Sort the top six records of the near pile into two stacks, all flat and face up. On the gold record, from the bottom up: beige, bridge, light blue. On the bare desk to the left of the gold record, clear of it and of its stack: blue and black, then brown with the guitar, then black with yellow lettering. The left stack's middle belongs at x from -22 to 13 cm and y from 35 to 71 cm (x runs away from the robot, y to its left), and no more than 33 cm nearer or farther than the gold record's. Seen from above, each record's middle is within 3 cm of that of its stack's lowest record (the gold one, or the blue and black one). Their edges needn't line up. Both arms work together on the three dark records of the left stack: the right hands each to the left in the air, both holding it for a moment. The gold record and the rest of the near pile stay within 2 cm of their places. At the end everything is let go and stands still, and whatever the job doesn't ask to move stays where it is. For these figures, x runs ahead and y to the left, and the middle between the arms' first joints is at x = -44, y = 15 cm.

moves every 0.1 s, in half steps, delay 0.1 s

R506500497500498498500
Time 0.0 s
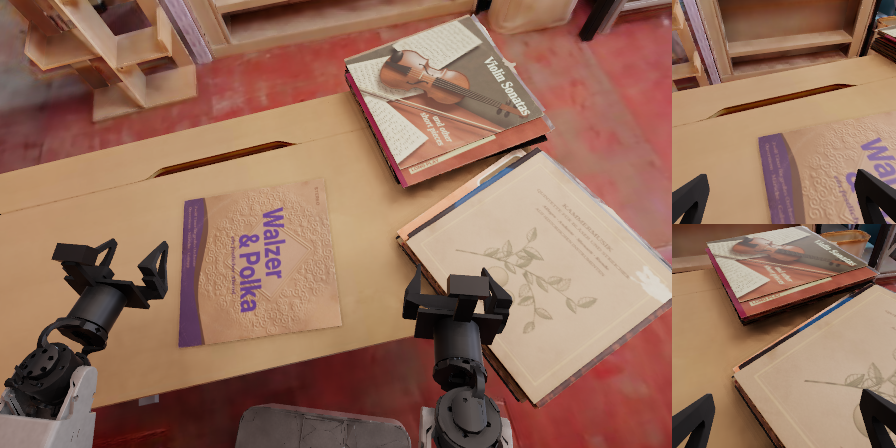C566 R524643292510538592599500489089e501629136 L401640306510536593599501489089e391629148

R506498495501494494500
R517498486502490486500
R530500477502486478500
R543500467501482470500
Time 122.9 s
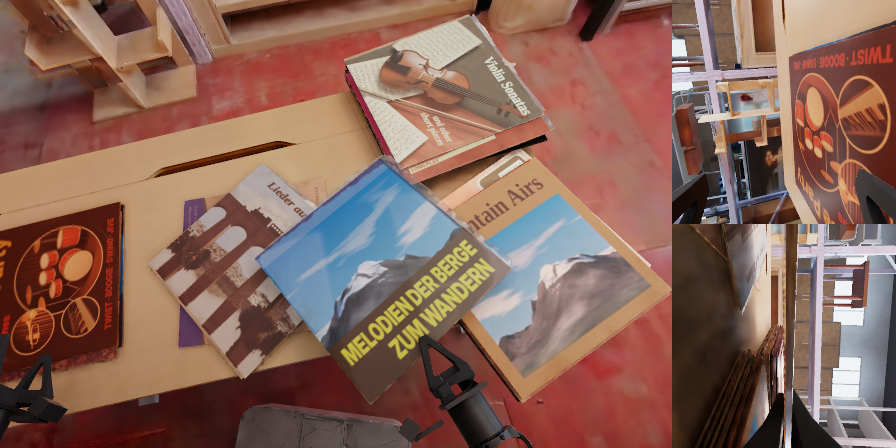C566 R512659271451506587497400506004e537615122 L350654268499526596499596474090e392610119

R447478516509500505497
R441482516506500503497
R430480524506498503497
R448476518509498505497
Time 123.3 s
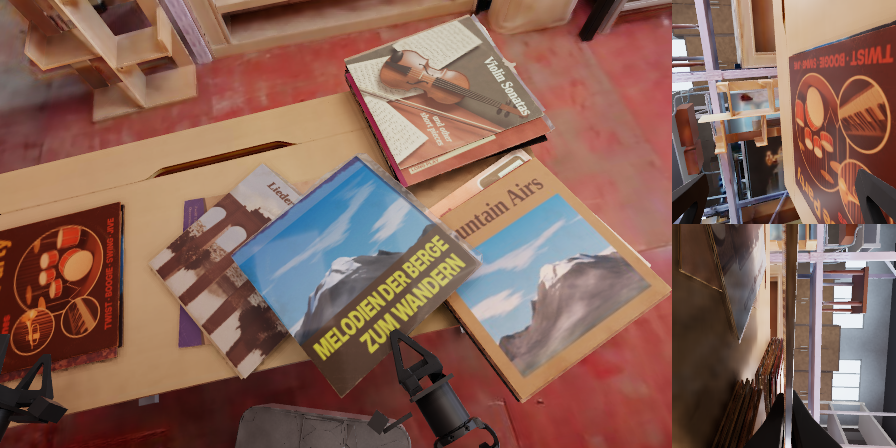C566 R501660273450506587498400506004e532618124 L350654268499526596499596474090e392610119

R448474518508498503497
R442478518506498501497e484514516
R428478524506498503497e478518520
R448472518509498505497
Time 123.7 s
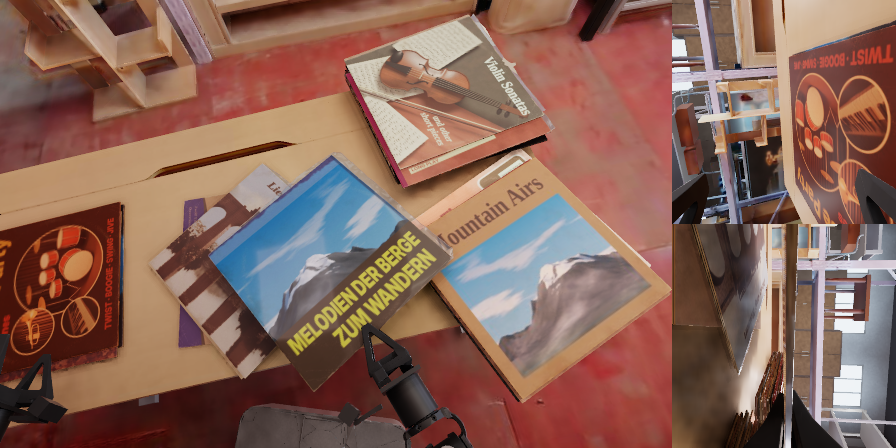C566 R490660275448507585497400506004e528621126 L350654268499526596499596474090e392610119

R450476517509500505497
R444482518506500503497
R428482524506498503497
R445474516507498505497
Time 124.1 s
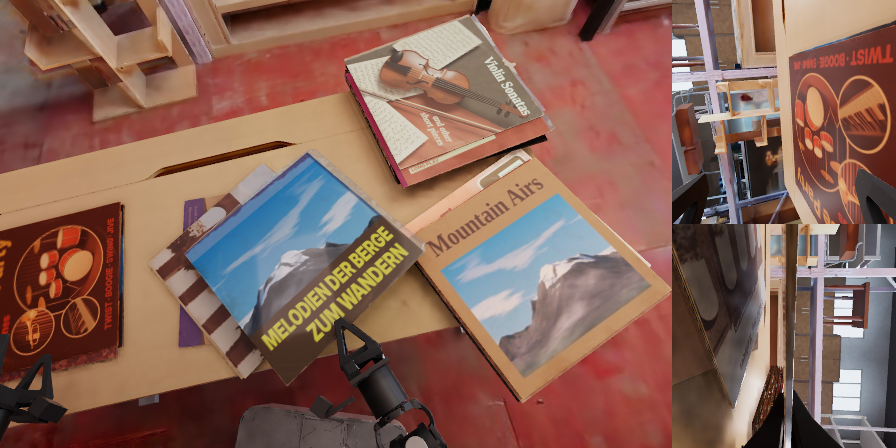C566 R479660278447507585497400506004e524624129 L350654268499526596499596474090e392610119

R450476517507500505497
R444482518506500503497
R430484522506498503497
R448476518507498505497e482512520
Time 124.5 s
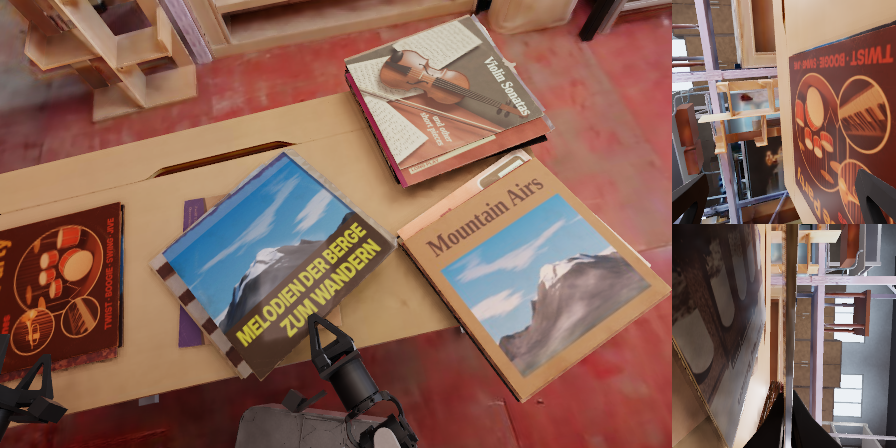C566 R468661280446507584497400506004e519626132 L350654268499526596499596474090e392610119

R457480515506500503497e486510518
R465488514504500502497
R470494517
R477496512502500502497
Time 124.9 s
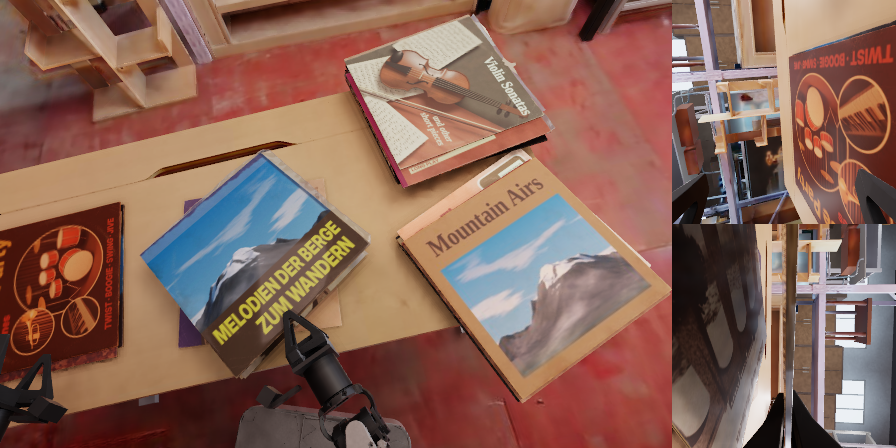C566 R459661281444508583496400507004e516628135 L350654268499526596499596474090e392610119

R481496508500500502497
R490498505500500500497
R495498507
R497494508504502502497
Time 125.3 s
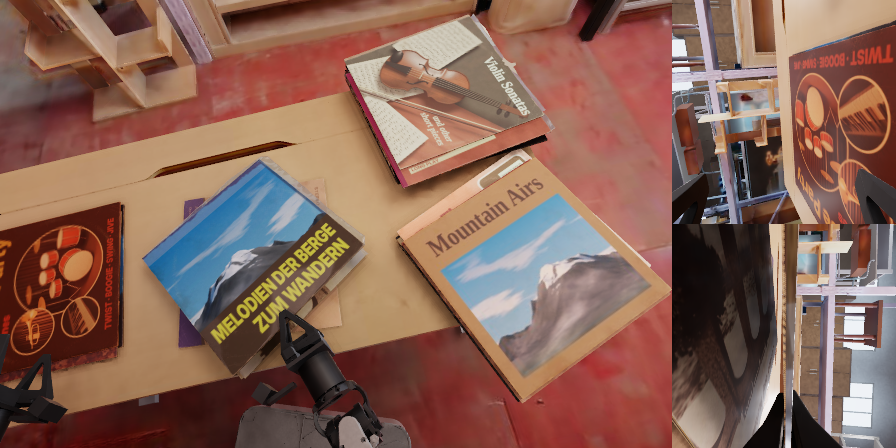C566 R457665282444512582494401511004e515629136 L350654268499526596499596474090e392610119

R497494506502502502497
R495492507
R495492507502500502497
R496494504
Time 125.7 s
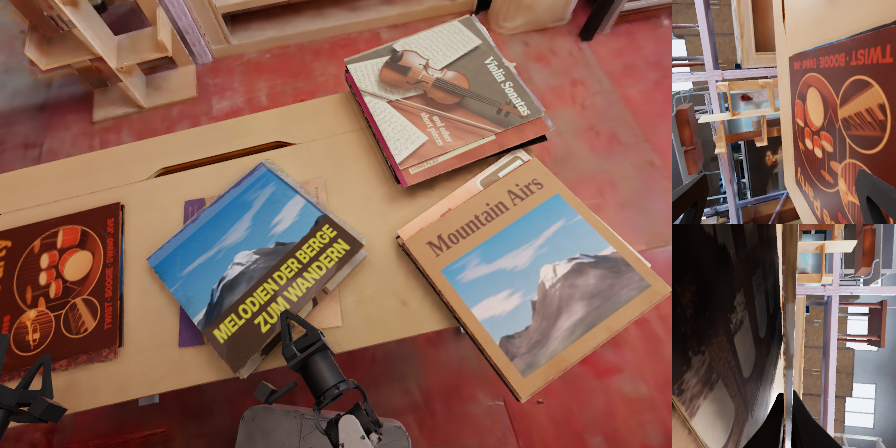C566 R457667282444513582494401511004e514629137 L350654268499526596499596474090e392610119

R496494504
R496492502
R496490502
R496490502
R496492502
R496492502
R496492502
R498492502
R498492502
R500494502
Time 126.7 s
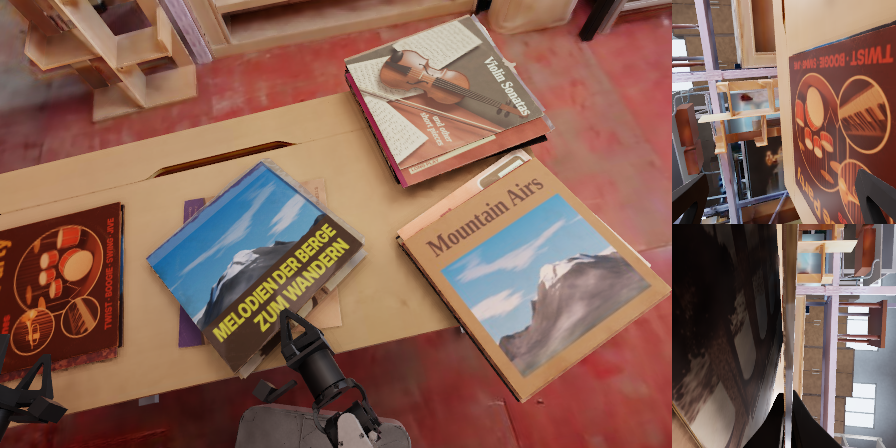C566 R456667283444513582494401511004e514629137 L350654268499526596499596474090e392610119

R500494502
R500494502
hold
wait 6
R498500502496500496540
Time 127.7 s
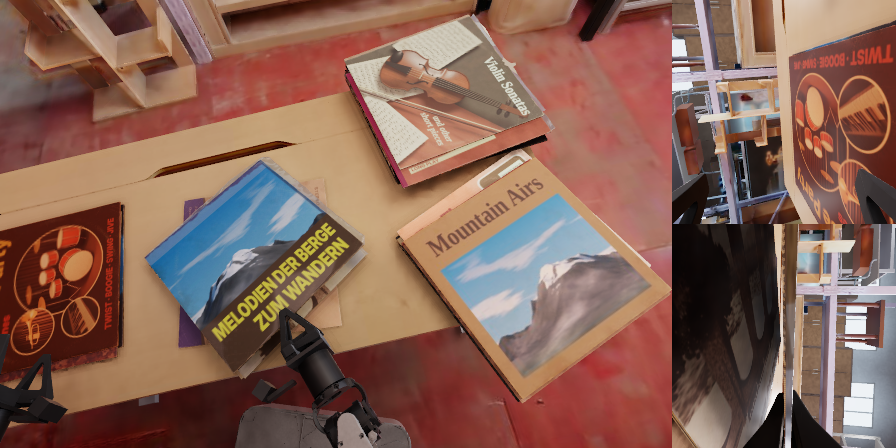C566 R456666283444512582494401511004e514630137 L350654268499526596499596474090e392610119

R498502504491500493540
R496506504487500491540
R496512502485500490540
R496512502483500490540
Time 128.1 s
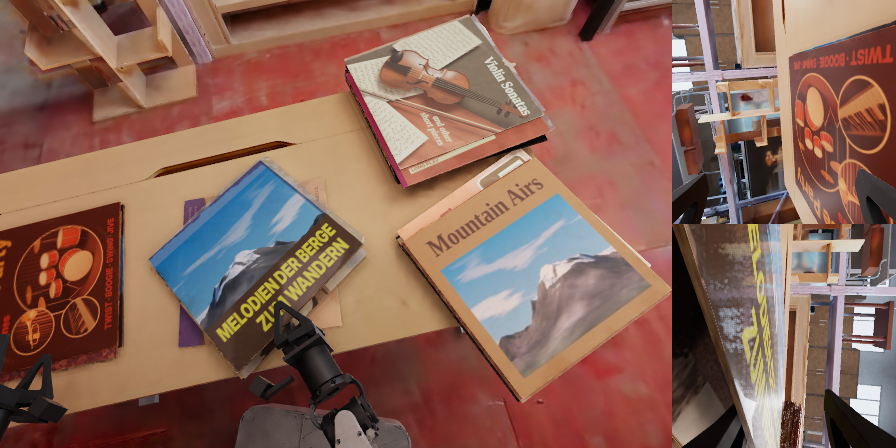C566 R456665284445518582490402515052e513630138 L350654268499526596499596474090e392610119

R494512505481500488531
R492512505481500488514
R493510507481500488500
R492508505481500488500
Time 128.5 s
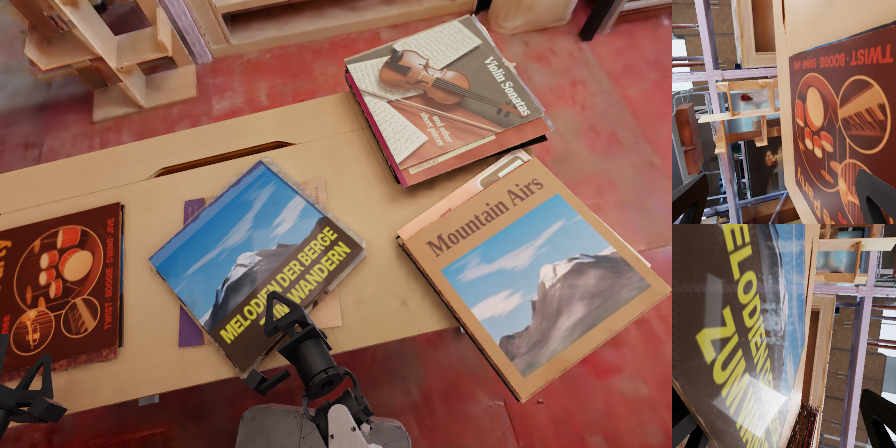C566 R455666286447531579483405526089e511630139 L350654268499526596499596474090e392610119

R492508505481500488500
R501508494481500488500
R510510481481500488500
R520510466485500492500
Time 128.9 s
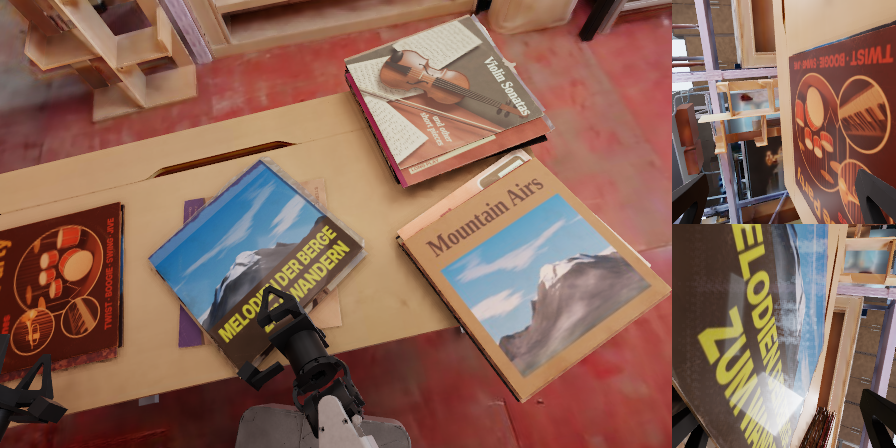C566 R454666286450544575476410537089e509631141 L350654268499526596499596474090e392610119

R525514455489498495500
R522514459494498499500
R525512473498498498500
R530490481509500505500
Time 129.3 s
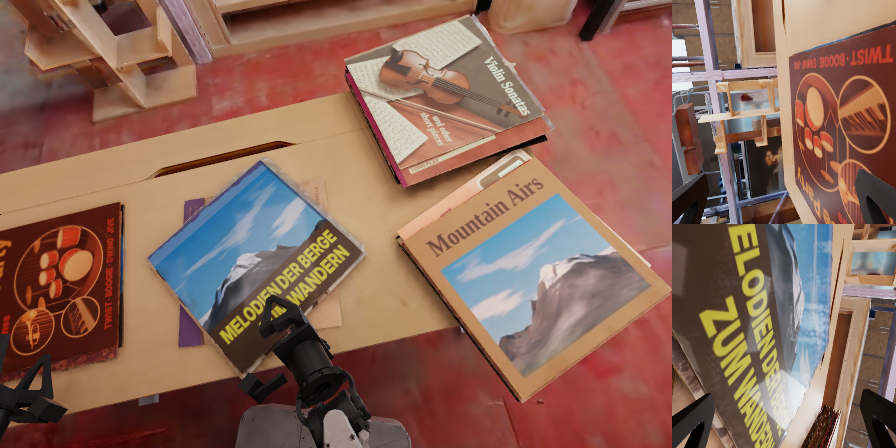C566 R457664282450546573476411539089e511629137 L350654268499526596499596474090e392610119

R540474482515500508500
R556468476517500512500e559476466
R557468472517498512500e565472465
R556472474517498510500
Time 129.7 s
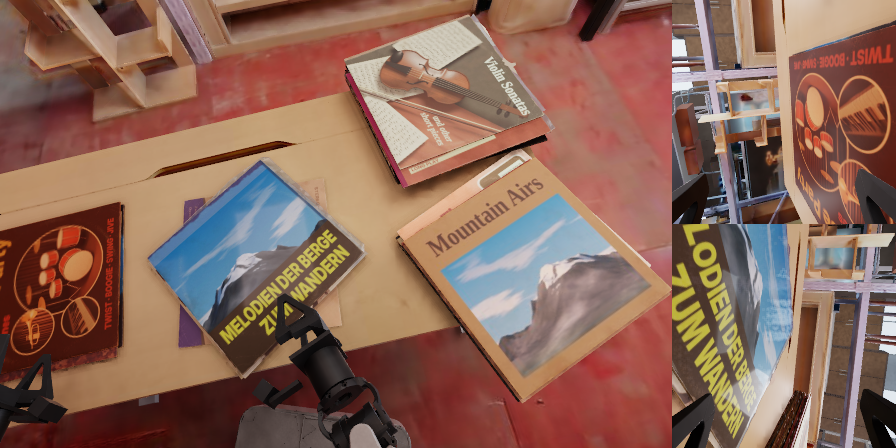C566 R464654281447528580486404524089e517627132 L350654268499526596499596474090e392610119

R550474477517498510500
R532490480509498507500
R520504484502498502500
R509514487
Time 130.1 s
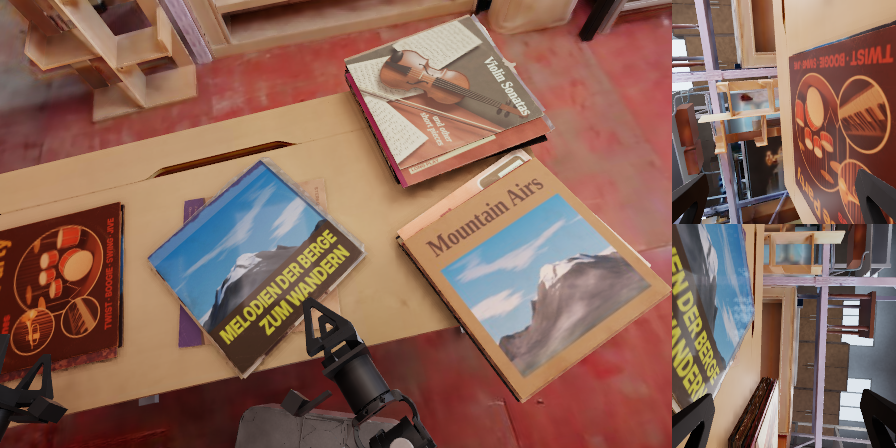C566 R473645279445512583494401511089e524623129 L350654268499526596499596474090e392610119

R505518489
R503520492494500497500
R503520492494500497500
R501520492494498497500
R501518494
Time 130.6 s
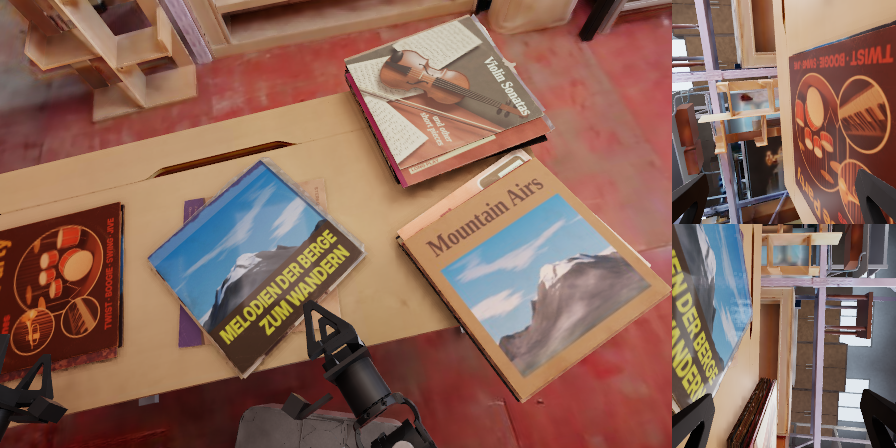C566 R474645278445512583494401510089e525623128 L350654268499526596499596474090e392610119

R502510498
R502506500
hold
hold
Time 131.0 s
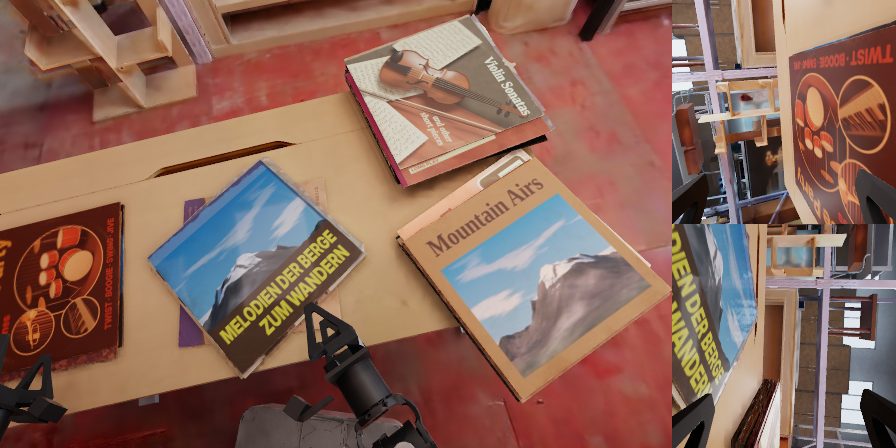C566 R474646278444513582493401511089e525623128 L350654268499526596499596474090e392610119

hold
hold
hold
hold
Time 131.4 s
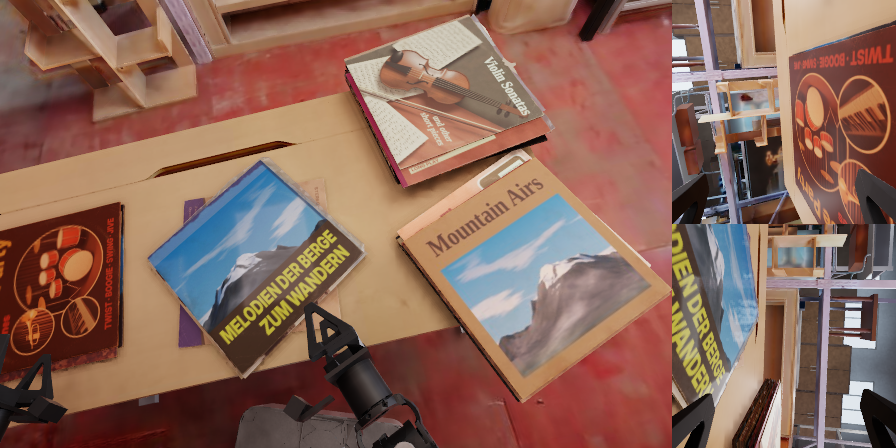C566 R474647278444514582493401512089e525623128 L350654268499526596499596474090e392610119

hold
hold
hold
hold
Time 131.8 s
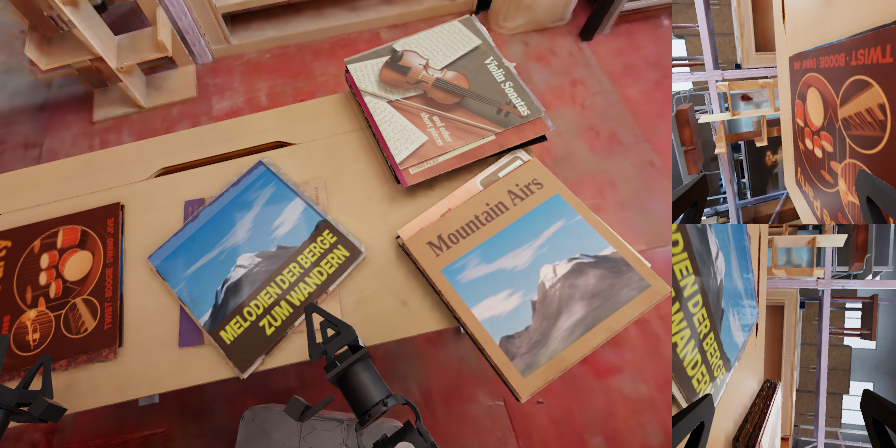C566 R474647278444514582493401512089e525623128 L350654268499526596499596474090e392610119

hold
hold
hold
hold
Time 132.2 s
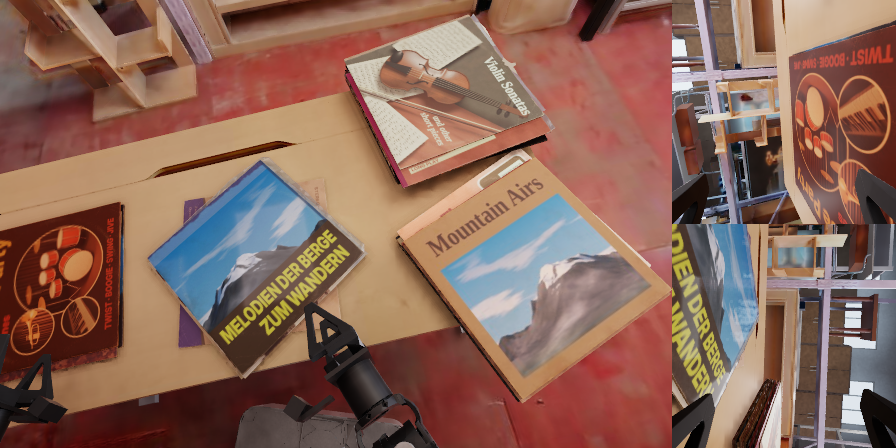C566 R474647278444514582493401512089e525623128 L350654268499526596499596474090e392610119

done
